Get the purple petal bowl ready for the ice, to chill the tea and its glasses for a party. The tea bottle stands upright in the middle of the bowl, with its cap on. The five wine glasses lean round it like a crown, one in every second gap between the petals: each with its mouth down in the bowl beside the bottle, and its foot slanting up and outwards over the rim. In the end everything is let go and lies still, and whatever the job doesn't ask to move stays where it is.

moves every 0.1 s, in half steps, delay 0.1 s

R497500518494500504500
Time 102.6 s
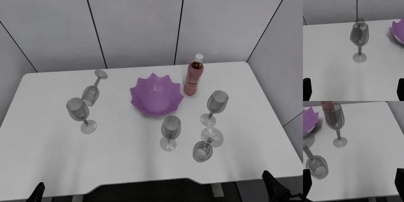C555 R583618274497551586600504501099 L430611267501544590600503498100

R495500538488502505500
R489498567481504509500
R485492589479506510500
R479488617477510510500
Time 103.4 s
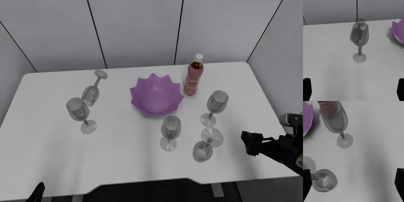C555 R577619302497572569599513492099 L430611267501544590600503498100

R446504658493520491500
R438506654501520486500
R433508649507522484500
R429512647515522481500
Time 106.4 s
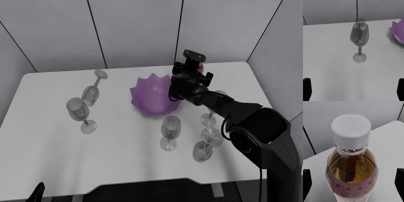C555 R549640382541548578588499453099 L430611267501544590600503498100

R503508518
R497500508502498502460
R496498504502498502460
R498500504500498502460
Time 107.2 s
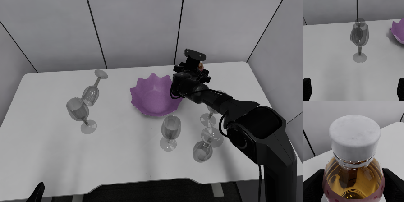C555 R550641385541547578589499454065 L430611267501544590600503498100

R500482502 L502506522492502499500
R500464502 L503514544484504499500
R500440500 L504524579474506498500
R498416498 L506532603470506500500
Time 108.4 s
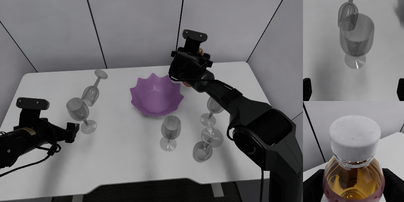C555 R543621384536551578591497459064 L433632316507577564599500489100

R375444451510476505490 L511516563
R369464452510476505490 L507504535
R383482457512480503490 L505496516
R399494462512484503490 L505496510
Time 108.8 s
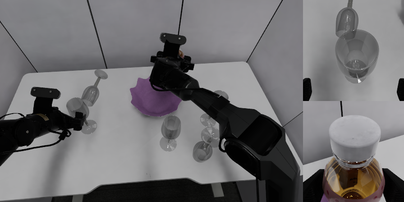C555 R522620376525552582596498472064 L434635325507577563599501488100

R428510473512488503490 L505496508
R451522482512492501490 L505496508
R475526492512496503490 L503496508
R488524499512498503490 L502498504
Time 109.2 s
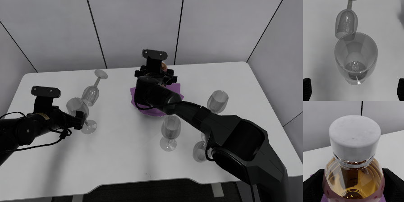C555 R510631371519552583598498478064 L435635326507577564599501488100

R494496502514498503490
R496468502514498503490
R496448504514498503490
R498440504514498503490
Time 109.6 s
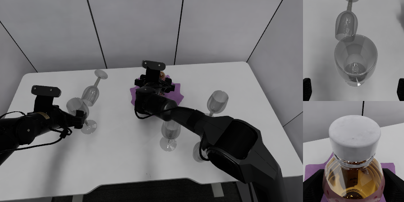C555 R509640370519552583598498479064 L435635326507576564599501488100

R498442502512498503490
R498442502512498503490
R500448502510500503490
R500460502508500501490
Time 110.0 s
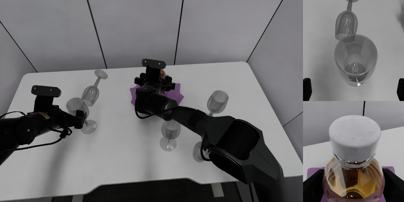C555 R509636371518550585598499480064 L435635326507576564599501488100

R500476500
R502492498
hold
hold
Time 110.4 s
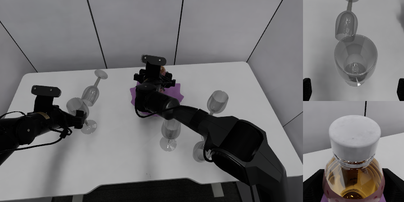C555 R509632371517547586598501480064 L435635326507576564599501488100

hold
hold
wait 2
R498522500 L505518516
R498540500502500498490 L508534531
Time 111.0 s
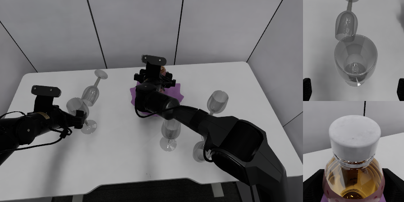C555 R509632371518547586598501479064 L435635326507576564599501488100

R498550500 L509550545
R498556500 L508556553
R496544500 L506548551
R494530500 L505540544
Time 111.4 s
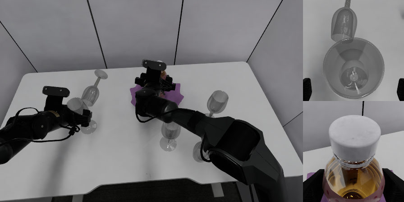C555 R510637371519546587598500479064 L436644333507577563599501488100

R496518500 L504520528
R496512500 L503506516
R496512500 L501498508502500498460
R498512500 L502496506502500498460
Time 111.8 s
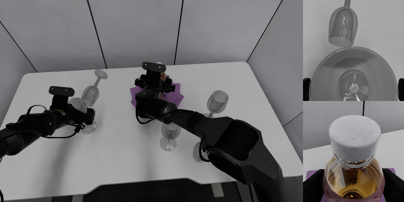C555 R509639371519546587598500479064 L437649337507577563599501488092

R498512500 L500496504502500500460
R498510500 L498496504502500500460
R500508500 L498496504502500500460
L500496504502500500460
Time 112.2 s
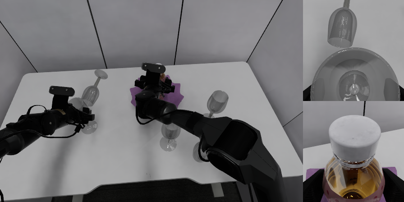C555 R509640371518546587598500480064 L437649337507577563599500488069

R500500500502500500536 L498496502
R500498500502500500536 L498496502
R500498500500500500529
R502518496496502500509
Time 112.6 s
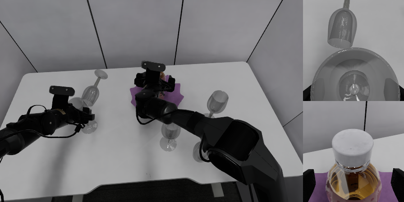C555 R509636372517543589598501481094 L437649337507577564599500488069

R504530494492502499500
R504528494492502499500
R502528496494502500500
R498514478 L500484500
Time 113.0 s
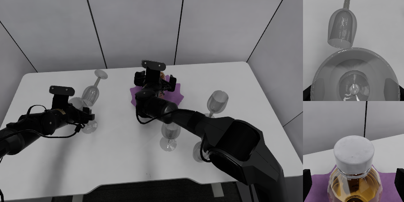C555 R509636371517544588598502480099 L437649337507577564599500488069

R493498459 L502468500
R489478431491500507500 L502448500498498496490
R486456413489500519500 L502434500496496494490
R486452421479498541500 L512434507494488477490
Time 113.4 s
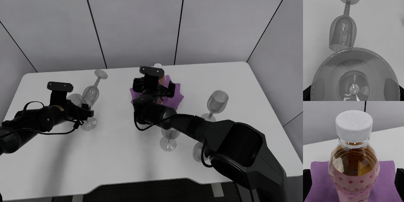C555 R507637364517548586598501480099 L437643339508576565599500488069

R487460435470496558500 L521438516491480461490
R478468448467492572500 L532440524486474443490
R469470458468488578500 L540440529483470431490
R457468463472486580495 L546442531480472422490
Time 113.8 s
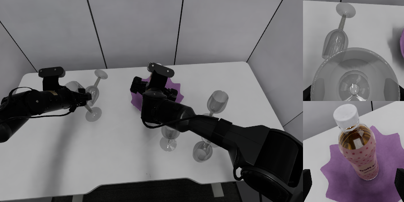C555 R505631352499563577593529478099 L441631343517575564598478499069

R447466464476486582495 L548444532478476418490
R434468465480488585488 L546446529480482422490
R426470464482490585490 L544450527481486426490
R422474466482496587486 L539458521483490439490
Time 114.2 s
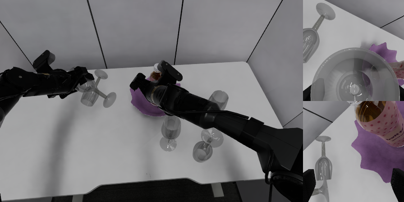C555 R496628345465567566573564474088 L447620350539568563579441515069

R422474468483500587490 L533464516486494447490
R426474472485506589486 L522480506488498467490
R430472477485510589490 L514492499491500481490
R431470481489516589487 L510500495495502492490
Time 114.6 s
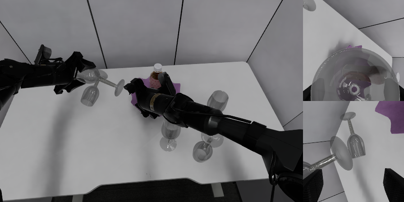C555 R485627340439551560537586464069 L451615354551559562561424522069

R433472485489520589491 L507504492494502496490
R442476498496528586488 L507504492496502496490
R449478508502534582492 L507504492494504496490
R465478515508538575500 L504504494496502496490
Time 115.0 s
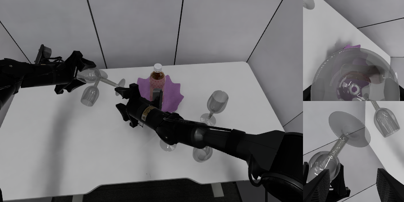C555 R473625337429524566489589456053 L451614354552559561560423523069

R480480521511542567500 L504504494
R493476519512540555500
R499474518513536547500
R505476512510524531500
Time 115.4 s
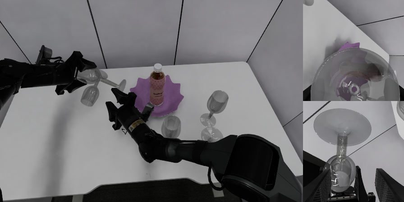C555 R468626339441500580453581465051 L452615353554559560558422524069

R507478509509514517500
R506480506505508508500
R506482506506504506500
R506482506506504504500
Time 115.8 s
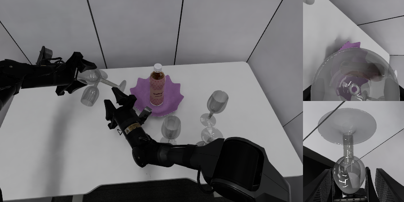C555 R468625339447493584444577470051 L452615353554559560558422524069

R504484504506504504500
R502486502504502502500
R502492502
R502496502
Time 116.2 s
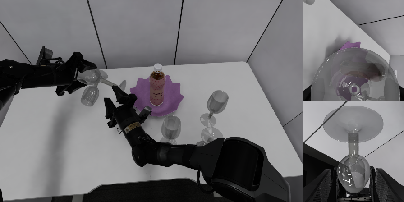C555 R468624340448491585442577472051 L452615353554559560558422524069

hold
R491496519502500500500
R483496537504500500500
R478502555
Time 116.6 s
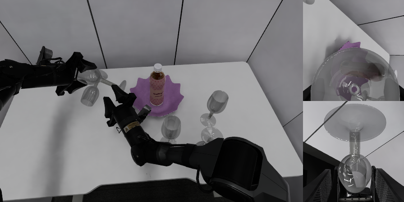C555 R468622341448489585441576474051 L452615353554559560558422524069

R473510562
R474514558500496494500
R476514550500496494500
R484512531498496494500
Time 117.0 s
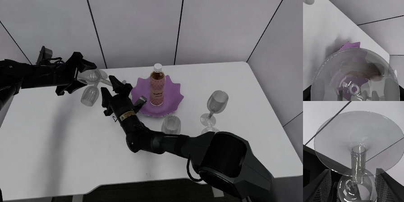C555 R464623351449488585440576475051 L452615353554559560558422524069

R491510513498496496500
R494508504498496496460
R496506500498496496460
R496506500498498496465
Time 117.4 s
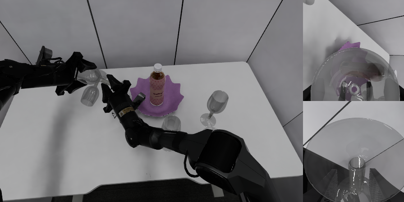C555 R463623354448488585441577475027 L452615353554559560558422524069

R498506502498498498483
R500504502500498498488
R500504502500498498488
R500504502500500498488
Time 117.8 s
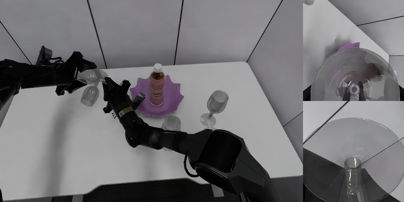C555 R462624354447489584442577474013 L452615353554559560558422524069

hold
hold
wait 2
L500502500500502502532
L500502500500502502532
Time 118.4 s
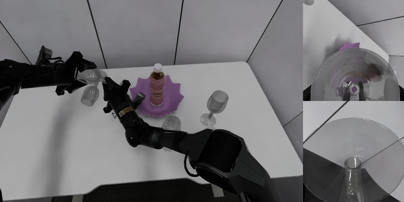C555 R462624354447489584442577474013 L452615353554559560558422524071

L500502500500502502526
R500492498 L500502500498500500506
R502486498
R502486498
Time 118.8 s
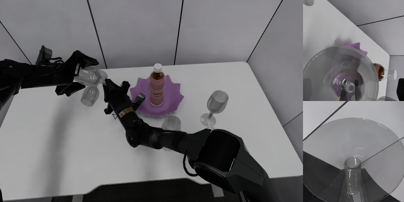C555 R462626354447491584445579473013 L452615353554559560559423523099

R502486498
R502488498 L489490485
R500488498 L480478472
R500490498 L472468442498502504500
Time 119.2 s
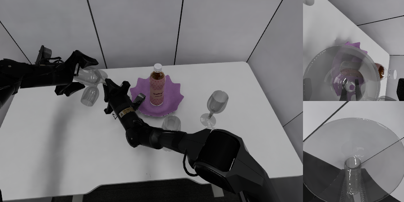C555 R462626354447491584444579474013 L451614353554559560559423524099

R500492498 L472464418497504508500
R509484511501498492490 L472460398499502510500
R516478521499498480490 L472456392501502512500
R529470536501498462490 L475460404501498512500
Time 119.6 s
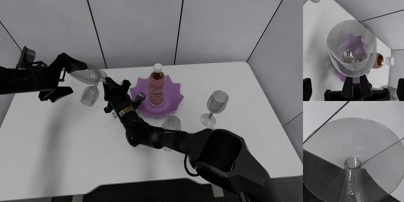C555 R463623355447490584444578474013 L447606339552561560562425522099

R542468549502496448490 L478468416501498510500
R558460558505490432490 L486486449500498506500
R569452565508486424490 L492498475
R585454569508484418490 L497506492
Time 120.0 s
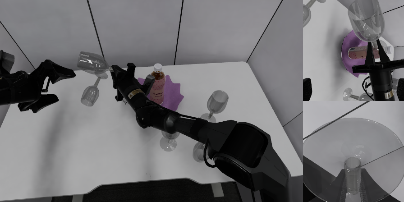C555 R471616363444504583466590473013 L443600327549563561567428521099

R595460569508482414490 L498508496
R599480566506484418490 L498506496
R602496564506486422490 L498506496
R596512557505490432490 L500504498
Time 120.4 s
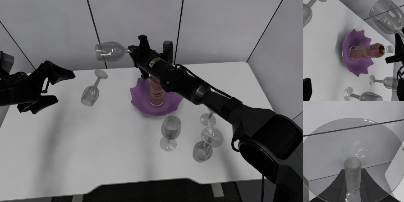C555 R487607376443524578508597476013 L443600327548563561567429521099

R588518555504492440490
R590530561504494442490
R595544571507494438490
R608568578505490430490
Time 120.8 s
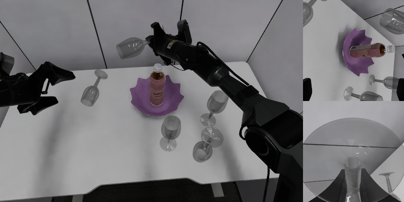C555 R502605386449536578538591482013 L443601327548563560566428522099

R618584581503486426490
R612592558495480429490
R604592536487474435490
R584590504478470444490
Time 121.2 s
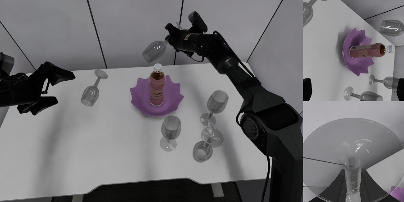C555 R521615398459551576569572489013 L443601327548563560566428522099

R569586485473468452490
R546586473474470466490
R526590468478474476490
R512568477483484487490
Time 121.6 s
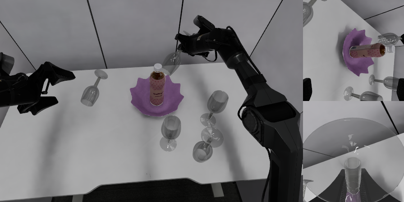C555 R533626397462567563585553494013 L443601327548563560566428522099

R503548484488490493490
R501526490492496497490
R501522492494496498490
R502520494494498498490
